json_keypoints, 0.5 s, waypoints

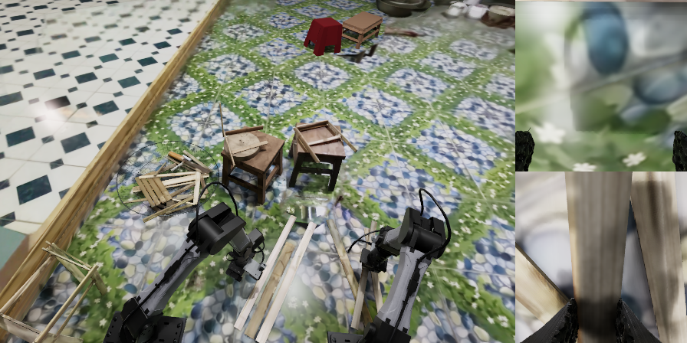R 334 -468 -239, 0 -1 -100, -36 -93 0, 26. L 280 77 -230, 1 0 -100, -92 40 0, 89. Camera -87 15 843, 65 2 -76, 8 -100 3
{"right": {"points": [333.4, -467.0, -118.6, 342.0, -446.3, -238.7, 325.7, -489.0, -238.5]}, "left": {"points": [279.2, 76.1, -110.3, 230.1, 98.5, -230.5, 329.6, 54.9, -230.1]}}

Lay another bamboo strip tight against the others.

{"right": {"points": [339.6, -384.5, -117.9, 352.4, -370.9, -237.6, 338.3, -400.0, -238.0]}, "left": {"points": [279.2, 76.2, -110.3, 230.0, 98.8, -230.5, 329.9, 55.0, -230.1]}}
